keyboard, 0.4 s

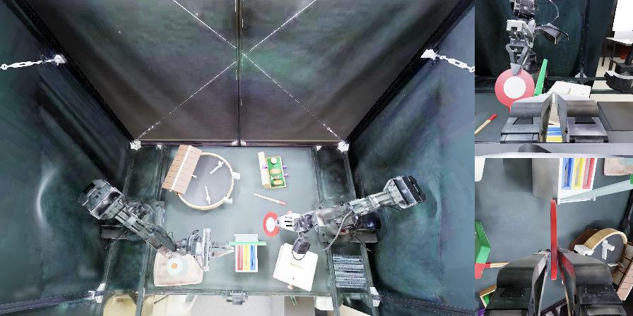R 161 1021 173, -55 83 5, -84 -55 -5, 5. L -28 981 72, 100 8 1, 1 0 -100, 0. Camera 1245, 0 91 42, 100 0 0

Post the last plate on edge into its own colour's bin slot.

R> d3 r8 s58 i6 q5 l10 x5 L> f1
